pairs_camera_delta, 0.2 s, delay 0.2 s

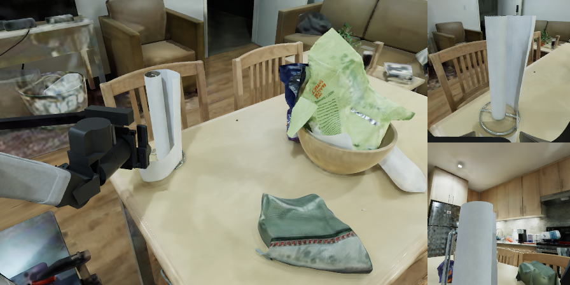R -189 18 744, 20 -42 89, 98 12 -16, 58. Camera 603, 0 -81 -59

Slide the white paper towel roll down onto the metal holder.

position x=+0 y=+1 z=+0 rotation rx=-0.1 ry=+0.0 rz=+0.0
